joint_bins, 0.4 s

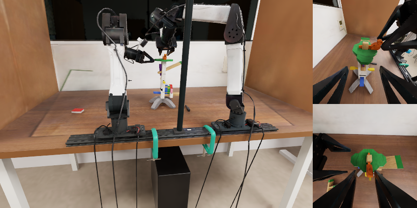R joints 54 99 107 -65 34 40, 327 23 315, 71 3 -70, 5 -100 0, 40. L joints -1 109 97 -73 73 79, 370 87 276, 2 -95 -30, -99 -5 9, 70. Camera -597 174 378, 93 -11 -36, -12 -99 0

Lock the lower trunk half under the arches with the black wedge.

145 104 104 116 139 146 89 149 127 119 103 124 195 180
